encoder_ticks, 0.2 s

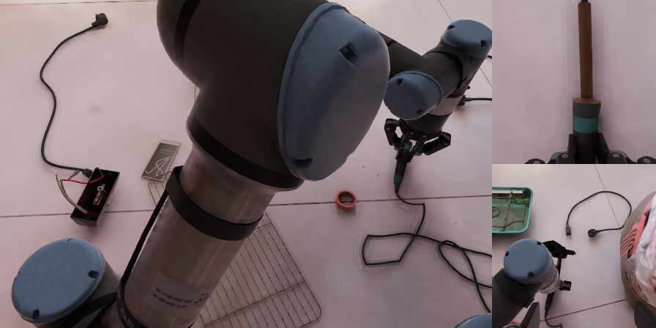R joints -71 -53 -111 -77 81 16, 375 -337 432, 50 1 -86, 1 -100 0, 87. L joints -128 -127 -86 -56 90 -28, 455 -249 27, 0 0 -100, -18 -98 0, 22. Camera -126 4 715, 58 11 -81, 19 -98 0
1242,1449,781,1170,2969,2225,87,588,602,1065,1408,3074,1727,22

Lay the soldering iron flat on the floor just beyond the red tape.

1242,1449,781,1170,2969,2225,88,589,596,1071,1401,3075,1728,52
